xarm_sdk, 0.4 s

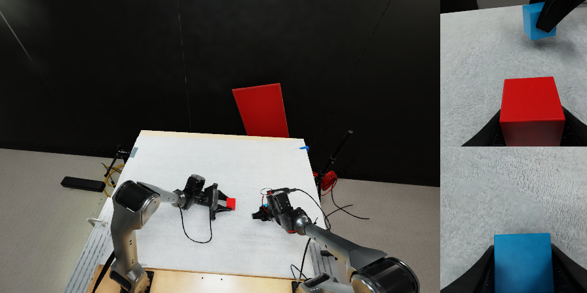R 276 -168 41, 52 12 -84, 25 -97 2, 37. L 301 -13 15, 1 -93 -36, -100 -1 -2, 37. Camera -121 18 880, 65 2 -76, 6 -100 3
right.set_servo_cartesian([275.7, -167.7, 40.7, 178.9, -32.4, 14.8])
right.set_gripper_position(318)
left.set_servo_cartesian([301.2, -13.4, 14.6, -177.3, -68.7, -92.2])
left.set_gripper_position(315)

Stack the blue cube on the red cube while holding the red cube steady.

right.set_servo_cartesian([278.3, -158.9, 73.4, 179.4, -32.7, 34.7])
right.set_gripper_position(214)
left.set_gripper_position(211)
